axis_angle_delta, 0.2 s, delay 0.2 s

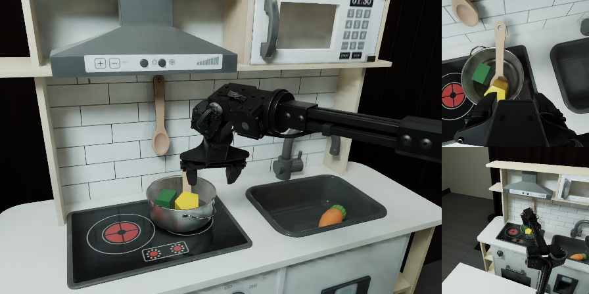R 336 91 104, 48 -14 -87, -27 -96 1, 49. Camera -104 294 353, 83 -41 -38, -42 -90 4

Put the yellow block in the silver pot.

position: -4.6 -4.7 2.1; rotation: 0.31 0.95 0.08 8.2; gripper: 5.0
